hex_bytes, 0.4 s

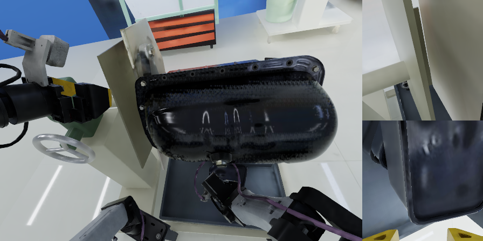R 52 713 194, 10 88 46, 19 -47 86, 29. L -235 189 265, 34 54 77, 91 1 -41, 94. Camera 1031, -16 76 63, 98 20 0

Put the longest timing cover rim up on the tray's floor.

8267D28847FA80F7FFB51800800800800800800000
